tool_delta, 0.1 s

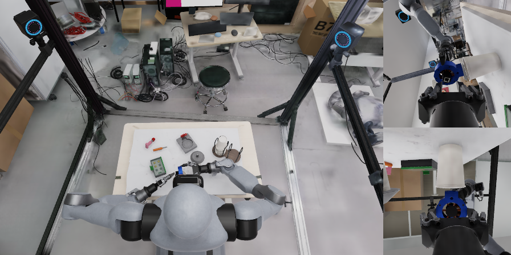R -74 1309 505, -99 -3 -17, 17 1 -99, 76. L -118 1315 497, 82 -10 56, -6 96 26, 38. Camera 1459, 0 84 54, 100 0 0

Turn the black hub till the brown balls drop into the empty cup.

R500500500500500500459 L502493502485500465501
